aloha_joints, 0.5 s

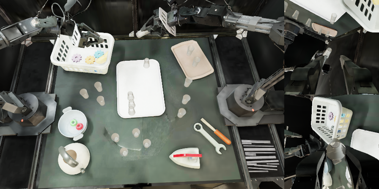R joints -41 -2 23 63 27 -2, 265 -44 234, 19 84 -52, 13 -54 -83, 32. L joints 46 -23 38 -50 33 46, 216 139 259, 24 -82 -52, 86 42 -28, 46. Camera -295 -3 842, 41 -2 -91, -5 -100 0
[0.797, -0.406, 0.655, -0.881, 0.578, 0.798, 0.75, -0.723, -0.033, 0.397, 1.099, 0.474, -0.027, 0.52]

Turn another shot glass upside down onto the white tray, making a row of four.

[0.910, -0.214, 0.732, -1.771, 0.769, 1.839, 0.76, -0.721, -0.054, 0.525, 1.798, 0.522, -0.578, 0.44]
